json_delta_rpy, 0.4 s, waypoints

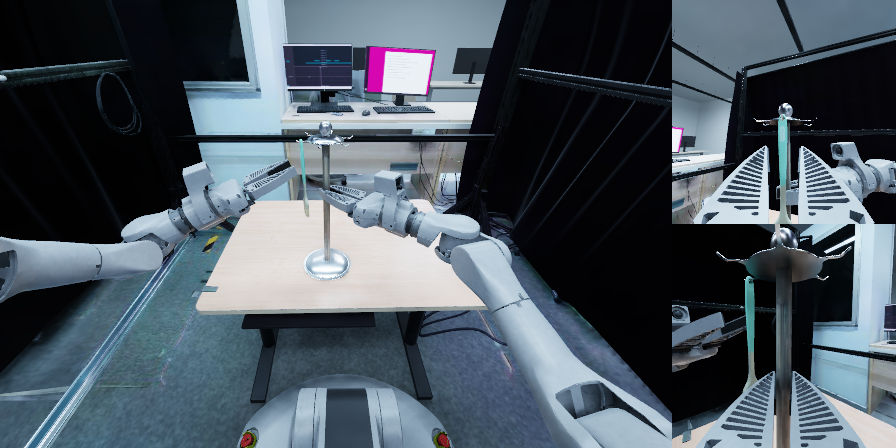R 520 49 254, 62 79 0, 79 -62 0, 18. L 484 141 329, 38 -87 32, -91 -41 -1, 40. Base. Camera -121 26 568, 84 0 -54, 0 -100 0

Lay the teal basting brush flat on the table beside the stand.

{"right": {"position": {"x": -0.1, "y": 0.2, "z": 0.1}, "rotation": {"roll": 0.0, "pitch": 0.1, "yaw": 0.0}, "grip": 0.00}, "left": {"position": {"x": 6.8, "y": -8.3, "z": 5.0}, "rotation": {"roll": -1.8, "pitch": -0.6, "yaw": 0.7}, "grip": 0.25}, "base": {"forward": 0.0, "left": -0.1, "turn_left": 0.0}}
